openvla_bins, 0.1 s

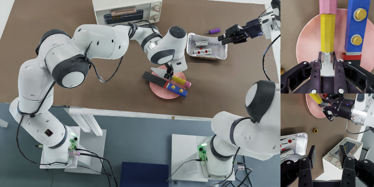R 375 -243 1039, -78 22 59, -63 -20 -75, 46. L 159 -92 1209, 3 45 89, -46 80 -39, 25. Camera 1111, 2 -38 -92

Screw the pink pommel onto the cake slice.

128 128 128 128 128 128 134 128 128 128 128 127 128 88
